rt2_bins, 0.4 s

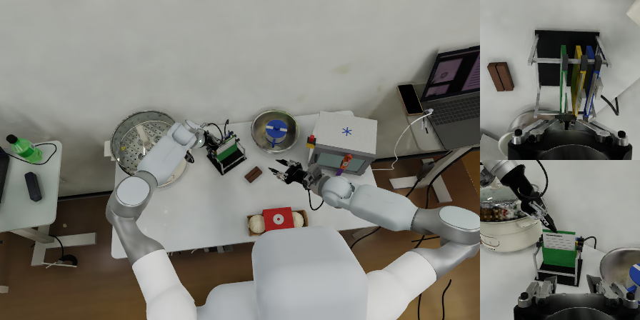R 546 -114 223, 65 57 -50, 66 -75 0, 43. L 703 79 163, 29 -48 -83, 86 51 1, 2. Camera 14 57 1409, 43 -3 -90, -11 -99 -2

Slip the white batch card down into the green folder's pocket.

0 128 128 128 128 128 128 132 128 128 124 128 128 128 255
